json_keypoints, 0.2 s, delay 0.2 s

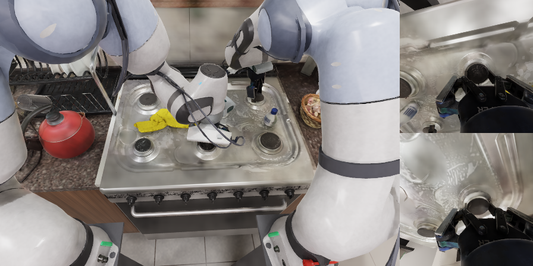R 600 -317 25, -15 -21 -97, 82 -57 0, 63. L 354 -70 22, 0 -1 -100, 18 98 -1, 63. Camera -107 2 719, 59 -5 -80, -6 -100 3
{"right": {"points": [617.9, -291.4, 140.5, 566.4, -293.1, 24.5, 634.4, -340.6, 24.6]}, "left": {"points": [353.8, -69.6, 142.2, 361.1, -29.5, 22.0, 346.5, -111.4, 22.5]}}

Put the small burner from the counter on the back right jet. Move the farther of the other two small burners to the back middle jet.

{"right": {"points": [618.2, -291.3, 140.5, 580.5, -302.6, 24.5, 621.0, -330.9, 24.6]}, "left": {"points": [354.1, -69.9, 142.3, 358.1, -46.3, 22.2, 349.5, -94.5, 22.4]}}
